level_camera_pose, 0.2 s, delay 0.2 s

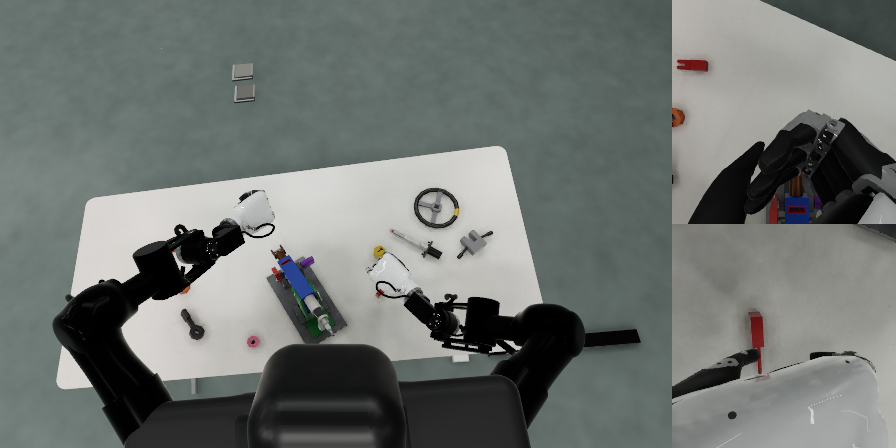R 99 1163 369, -21 96 17, -70 -27 66, 43, tips -36 113 223, -29 172 204, -40 120 159, -60 125 150, -80 130 142. L -223 1026 483, -18 95 27, 85 1 53, 41, tips 36 116 225, 30 173 207, 41 123 159, 61 128 151, 82 135 145. Camera 1224, -1 91 41, 100 2 0
R525791342479596517430473566043t500500500i500500500m500500500r500500500l500500500 L444757371482595527585501553041t500500500i500500500m500500500r500500500l500500500

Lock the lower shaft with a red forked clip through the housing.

R526791342480596519430473566044t500501500 L444757371482595527585501553046
